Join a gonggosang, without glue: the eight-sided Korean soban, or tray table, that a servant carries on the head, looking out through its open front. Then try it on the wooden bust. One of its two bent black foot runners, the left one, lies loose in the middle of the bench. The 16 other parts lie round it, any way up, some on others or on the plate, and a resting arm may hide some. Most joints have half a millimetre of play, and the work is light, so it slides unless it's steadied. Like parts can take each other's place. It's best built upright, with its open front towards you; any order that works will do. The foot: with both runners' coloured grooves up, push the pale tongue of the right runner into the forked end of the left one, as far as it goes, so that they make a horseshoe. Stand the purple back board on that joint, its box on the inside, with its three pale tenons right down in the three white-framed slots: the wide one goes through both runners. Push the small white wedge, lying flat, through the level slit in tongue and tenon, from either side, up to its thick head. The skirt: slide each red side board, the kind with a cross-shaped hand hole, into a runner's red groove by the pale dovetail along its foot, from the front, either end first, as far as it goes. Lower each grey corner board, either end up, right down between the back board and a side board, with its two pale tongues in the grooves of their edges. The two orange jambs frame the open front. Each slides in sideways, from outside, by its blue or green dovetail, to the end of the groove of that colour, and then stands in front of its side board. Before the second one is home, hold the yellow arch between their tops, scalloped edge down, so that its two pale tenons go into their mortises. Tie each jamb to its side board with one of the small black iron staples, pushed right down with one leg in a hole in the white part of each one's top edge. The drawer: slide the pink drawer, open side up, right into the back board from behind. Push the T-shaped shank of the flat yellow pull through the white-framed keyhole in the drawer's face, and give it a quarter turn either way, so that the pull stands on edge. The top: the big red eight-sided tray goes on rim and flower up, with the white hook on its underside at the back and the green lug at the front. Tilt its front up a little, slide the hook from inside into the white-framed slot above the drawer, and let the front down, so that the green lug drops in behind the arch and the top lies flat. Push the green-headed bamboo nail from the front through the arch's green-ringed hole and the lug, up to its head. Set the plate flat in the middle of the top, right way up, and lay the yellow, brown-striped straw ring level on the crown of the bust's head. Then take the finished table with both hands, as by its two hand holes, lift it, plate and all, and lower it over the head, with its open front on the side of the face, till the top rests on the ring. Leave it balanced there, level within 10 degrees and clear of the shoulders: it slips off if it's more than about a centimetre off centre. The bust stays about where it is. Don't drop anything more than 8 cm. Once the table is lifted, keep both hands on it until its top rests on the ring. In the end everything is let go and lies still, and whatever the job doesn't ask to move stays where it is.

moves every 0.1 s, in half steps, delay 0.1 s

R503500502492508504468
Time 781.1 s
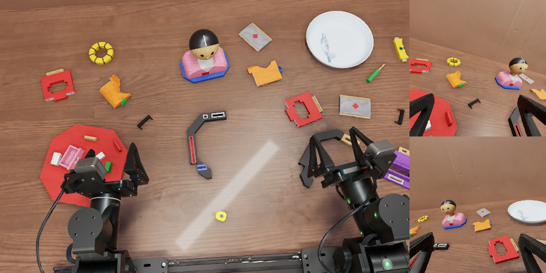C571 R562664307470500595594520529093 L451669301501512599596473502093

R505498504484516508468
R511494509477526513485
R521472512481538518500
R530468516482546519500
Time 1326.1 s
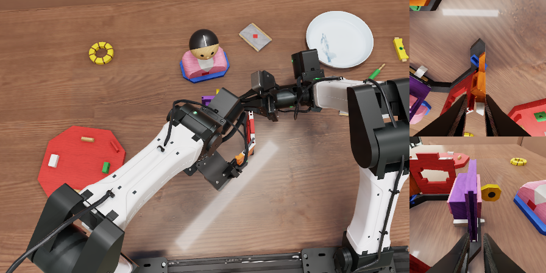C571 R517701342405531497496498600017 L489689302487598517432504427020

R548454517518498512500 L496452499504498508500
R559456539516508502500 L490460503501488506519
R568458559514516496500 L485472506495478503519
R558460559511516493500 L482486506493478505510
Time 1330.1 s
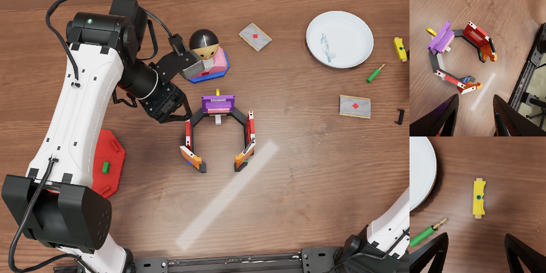C571 R635694373492586551598499518063 L488654316556582489549456425039

R504534511 L491524493461470492500
R505522509 L489520494457466489500
R509516507 L485512493456460485500
R512516507 L487504490457462484500
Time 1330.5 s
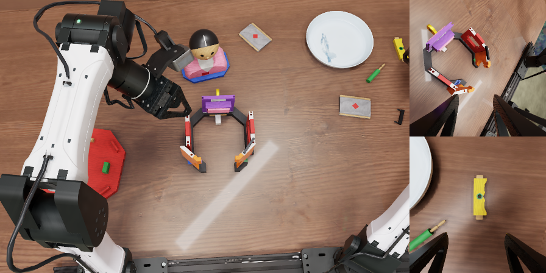C571 R634697374492587549599500516063 L487652317564576489555446436039

R512516507 L492506488465472490500
R510516503 L493504487463472489500
R507512501 L491506485459470488500
R504504501 L488504483456466485500
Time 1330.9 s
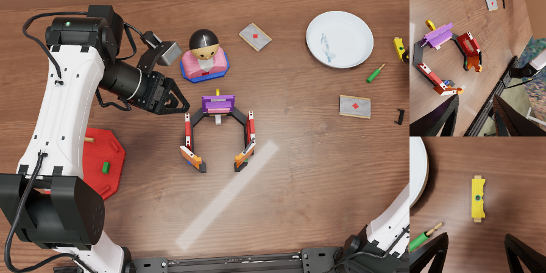C571 R634699374492587549599500516063 L486651318573567490557431456039

L490502484454464484500
L492498484455466482500
L494498485455466482500
L494498488457466481500
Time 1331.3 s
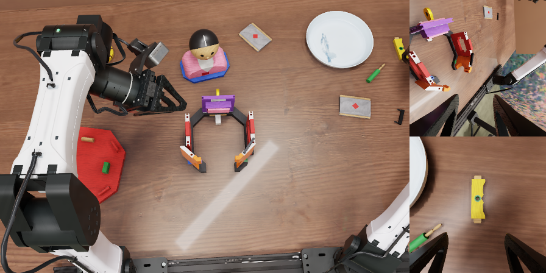C571 R634699375492586550599500516063 L485650318582557492555419479039

L495498491455466480500
L498498496460472483500
L502500501463478486500
L502504501472486490500
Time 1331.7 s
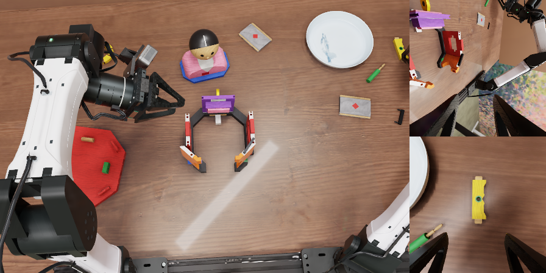C571 R634699375491586550599501516063 L484648319589546497546411501039

L498510499478490495500
L495516496482494501500
L492518494485496503500
L492518494486498504500
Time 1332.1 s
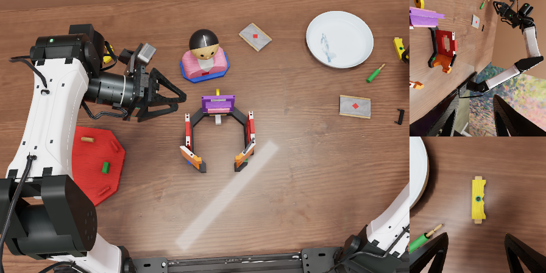C571 R634699375491586550599501516063 L485647320591542498542410507039

L492520494488498506500
L493518492488498506500
L495518493491500505500
L495514496493500505500
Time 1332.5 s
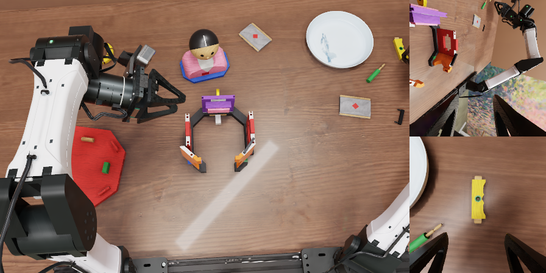C571 R634699375491586550599501516063 L485648319591542498542410510039

L497510498
L497508500
L499506502
L500504503
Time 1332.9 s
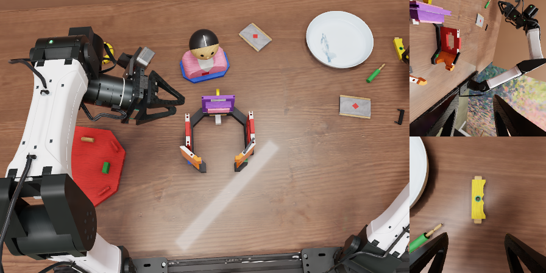C571 R634699375491586550599501516063 L484649319590544498544411512039

L500504503
hold
hold
hold
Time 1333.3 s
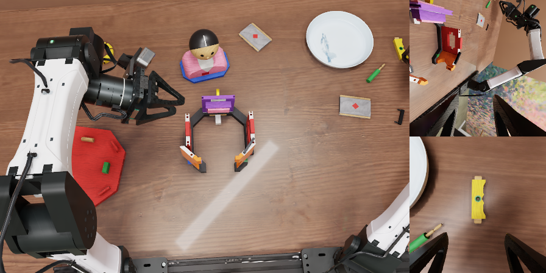C571 R634699375491586550599501516063 L484649319590544497544411513039

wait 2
R500516510
R499530520500498500500
R498532516
R493530515
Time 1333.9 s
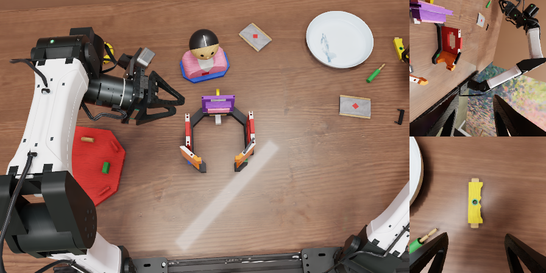C571 R635702377491586550599501516063 L484649319590544497544411513039

R492522517
R494514518
R492516514
R490516513
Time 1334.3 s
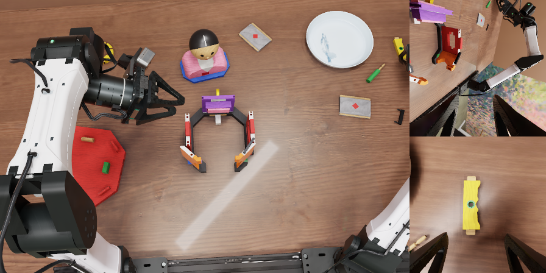C571 R636706378491586550599501516063 L484649319590544497544411513039

R489516514
R487512513
R484512513
R486512514
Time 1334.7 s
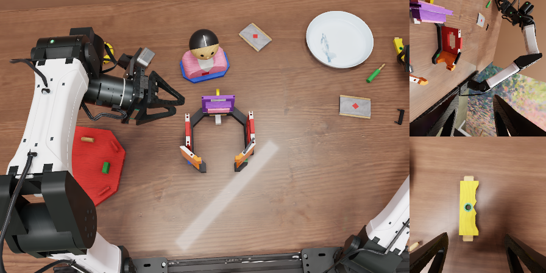C571 R637709379491586550599501516063 L484649319590544497544411513039

R487510510
R487506507
R488502506
R488502506
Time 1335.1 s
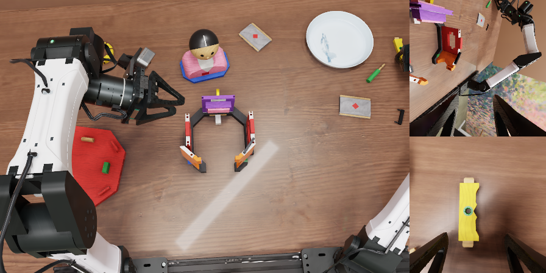C571 R636710380491586550599501516063 L484649319590544497544411513039

R488502506
R488502506
R490502503
R496502502
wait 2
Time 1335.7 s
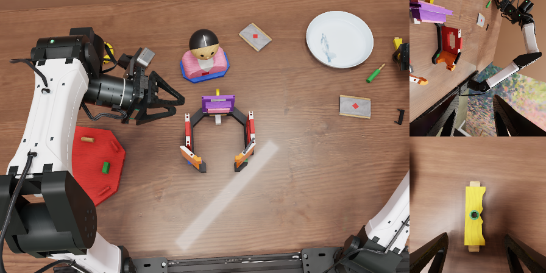C571 R635710381491586550599501517063 L484649319590544497544411513039

hold
R501500498500500500460
R501500498500500500460
R500500500500500500460
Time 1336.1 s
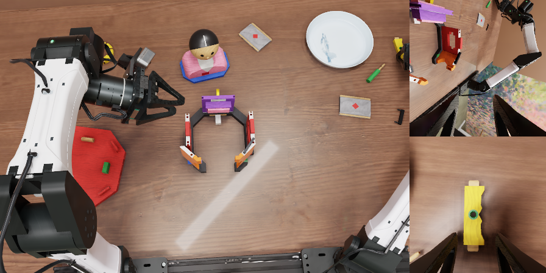C571 R635710381491586550599501516034 L484649319590544497544411513039

R500500500500500500476
R501500498500500500479
R500500500500500500479
R500500500500500500479
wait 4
R500474497 L518508504501500498511
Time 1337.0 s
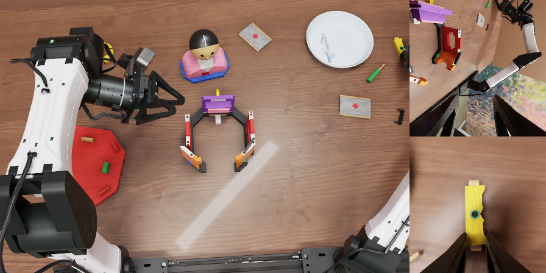C571 R635710381491586550599501516022 L484649319590544497544411513039

R500448497503500500490 L536516506501502498511
R500432497 L530516498497500500506
R503418502505500497490 L522514479488498498500
R490402500511486499490 L508508481490496500500
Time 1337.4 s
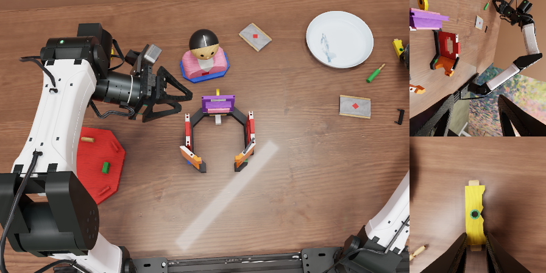C571 R634709379489588547599503516022 L487651321590544498544411510050

R480394499516472500490 L505502484
R454402484515462504490 L504496485
R436406477516456505490 L504496485
R433414475513458506490 L504496485
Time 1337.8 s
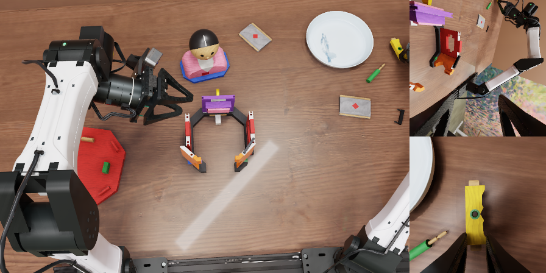C571 R630703377482588545596507526022 L487652321590544497543411515050

R426422464512458507490 L504496485
R419430461512456507490 L504496488
R419434461512458507490 L503500492
R415430463515460507490 L502502497
